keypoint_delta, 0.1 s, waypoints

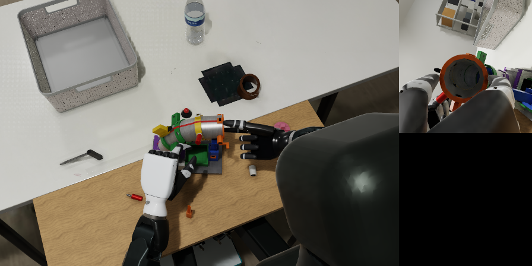R 65 932 523, -94 -2 35, 8 96 28, 61, tips -19 32 218, -12 106 212, -21 60 145, -42 70 137, -64 81 133. L -15 912 443, 79 7 60, -37 -73 58, 19, tips 24 98 184, 18 139 182, 26 99 132, 45 106 120, 66 117 112. Camera 1107, 0 88 48, 100 0 0

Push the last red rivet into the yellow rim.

R500500500503542512496457487t500500500i500500500 L483495502507533494499547477t500501500
